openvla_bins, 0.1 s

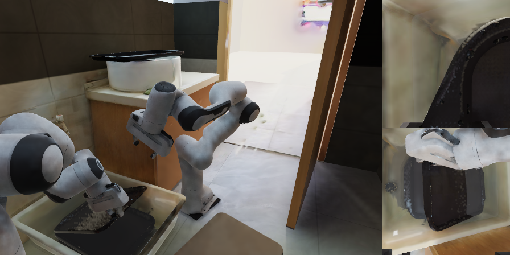R -185 85 890, -35 78 51, -79 -54 28, 78. L -294 343 883, 48 87 11, -76 35 55, 33. Camera 864, 0 -93 -38

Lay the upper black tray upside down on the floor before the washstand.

124 132 128 130 127 131 254 125 121 127 126 130 123 85
